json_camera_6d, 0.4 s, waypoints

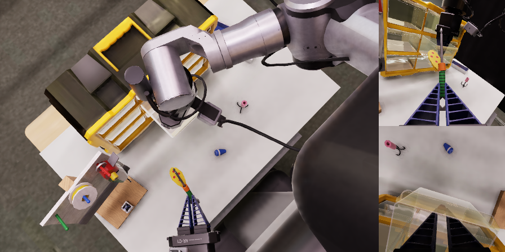R -21 -29 881, 14 25 96, -44 88 -17, 17. L 3 177 819, -12 -97 23, 93 -19 -31, 11. Camera 1016, 0 -19 -98
{"right": {"position": [-0.021, -0.029, 0.881], "rotation": [0.887, 0.396, -0.238, -0.440, 0.882, -0.169], "gripper": 0.017}, "left": {"position": [0.003, 0.177, 0.819], "rotation": [-0.341, -0.176, -0.923, 0.933, -0.188, -0.308], "gripper": 0.011}}

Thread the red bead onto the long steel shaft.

{"right": {"position": [-0.026, -0.046, 0.807], "rotation": [0.902, 0.416, -0.115, -0.431, 0.879, -0.203], "gripper": 0.000}, "left": {"position": [0.005, 0.222, 0.838], "rotation": [-0.020, -0.280, -0.960, 0.997, 0.067, -0.040], "gripper": 0.000}}
